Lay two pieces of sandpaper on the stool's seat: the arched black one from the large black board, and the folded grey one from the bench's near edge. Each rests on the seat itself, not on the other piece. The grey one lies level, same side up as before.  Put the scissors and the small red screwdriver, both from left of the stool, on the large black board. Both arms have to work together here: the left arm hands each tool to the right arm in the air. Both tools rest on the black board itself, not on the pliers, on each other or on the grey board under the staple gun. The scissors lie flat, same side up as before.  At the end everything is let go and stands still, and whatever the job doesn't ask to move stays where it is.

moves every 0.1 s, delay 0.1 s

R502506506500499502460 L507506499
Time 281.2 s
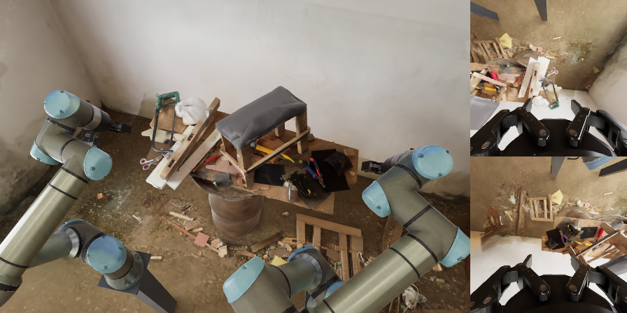C555 R618708374512587548402502521088 L393712421509588547402499520088

R505513513500497504460 L515512499501499500500
R510528528500493510460 L532526498502498500500
R514537538499491514461 L543535497503497500500
R517546547499489518476 L553544495503497499500
R518548548499488518485 L555545495503496499500
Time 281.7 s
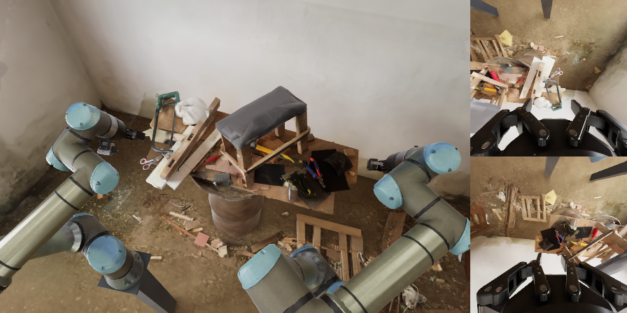C555 R621718385496588547401489513041 L405722420508587549401499517088

R518549549500487518500 L557547495503496499500
R518548550499487518500 L557546496503496500500
R518547550499487519500 L557547496503496500500
R518548550499487519500 L557547496503496500500
R519548549500487519500 L557548495503496500500
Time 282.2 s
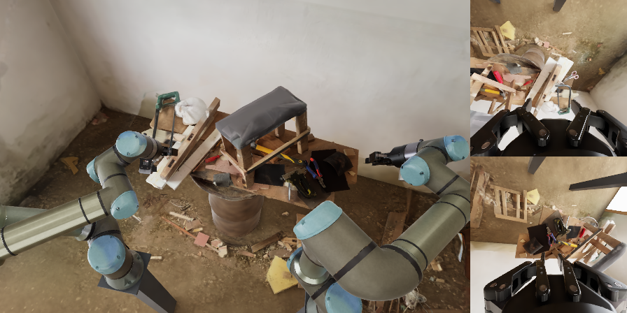C555 R630740407462582541408460494031 L430743418505584553401499511088

R518548549499488519500 L556547495503497500500
R519548549499487520500 L557548495503497500500
R518549549499487520500 L557547495503496499500
R519549549500487519500 L557548495503496499500
R518549550499488519500 L556547495503496500500
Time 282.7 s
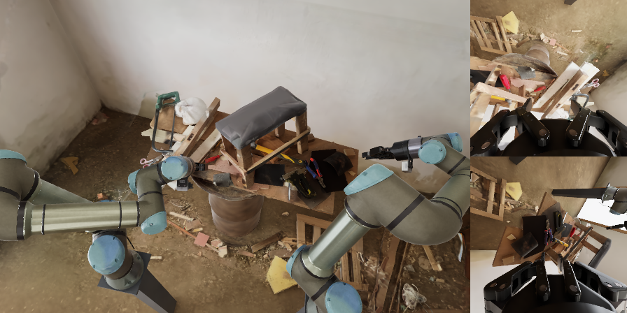C555 R638762430431566529428435477031 L457765416502582558400500505088

R518549549499488518500 L554549497503497500500
R518549548499488518500 L553548500502497500500
R516551543499489516500 L543551509502497499500
R514554539499490515500 L536552516502497500500
R508553527499494510500 L520549523
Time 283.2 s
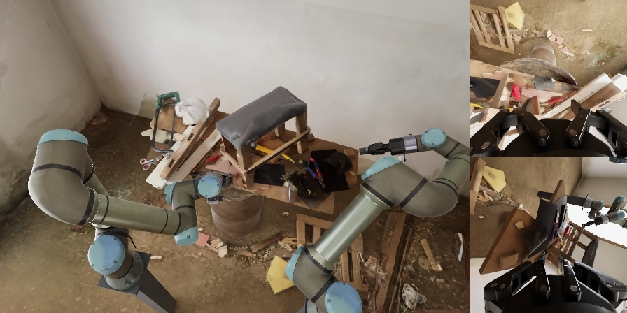C555 R646784451411544513454417467031 L479787417500579561400500499088

R504549518500496507500 L513544525
R499535508500498503500 L503531522
R498526504 L502521516
R498512501 L500509508
R499507500 L501504503
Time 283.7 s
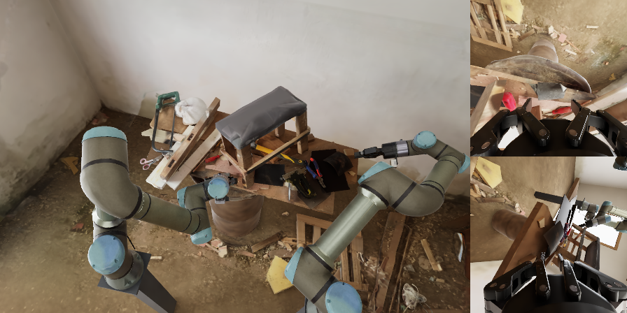C555 R647801458408537509462414465031 L483803426499579562400500498088

hold
hold
hold
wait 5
R491501499500501501500 L499507506
R481502499 L498514512500501500500
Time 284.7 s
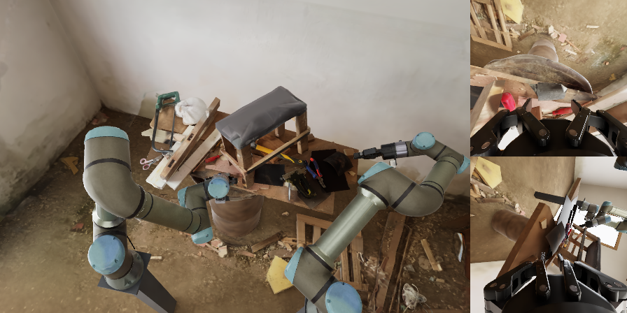C555 R647803458407537508463414465031 L484804427499579562400500498088

R473501499501502501500 L498520518
R473499501 L499520518
R479499501 L500516514
R484499501 L499512510
R493498501 L499506505
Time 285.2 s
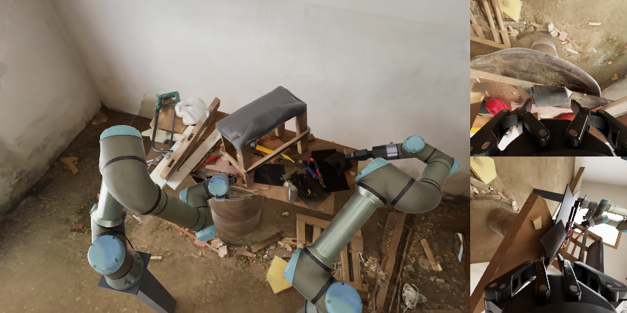C555 R637804457407536510463414466031 L483811433499579562400500499088

R497497500 L499503503
R501497501
R500498500
R500497500
R500498500
R501498501
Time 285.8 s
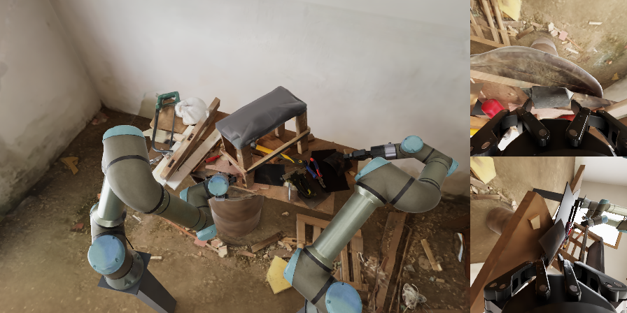C555 R635804457407536510463414466031 L483813434499579562400500499088

hold
hold
hold
hold
R500500499500500500469 L500500500500501499460
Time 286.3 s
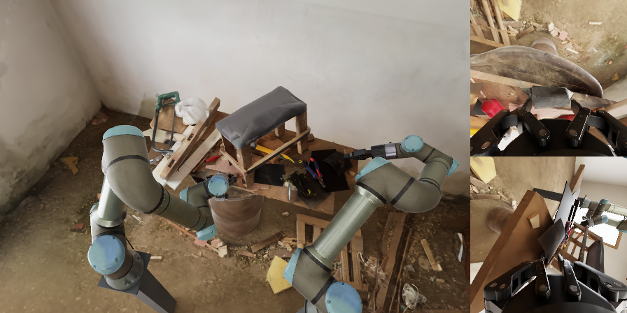C555 R635804458407536510463414465031 L483813434499579562400500499088

R500500499500500500469 L500499500500501499460
R500500500500500500470 L500500500500500500460
R500499500500500500486 L500501500500500501460
R500499500500500500491 L500500500500500500460
R500500500500500500491 L500500499500500500460
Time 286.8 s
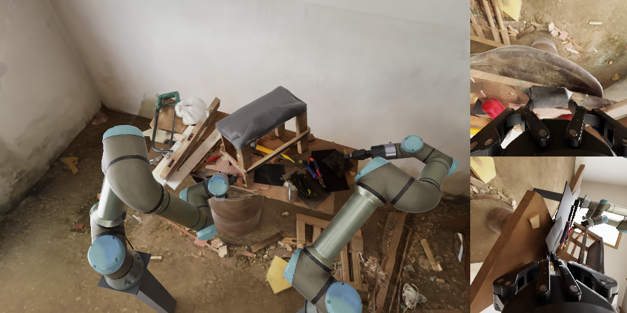C555 R635804457407536510463414465009 L483812434500579562400500499079

R500500500500500500491
hold
hold
hold
R500492500 L500494498
R500483500 L500488497
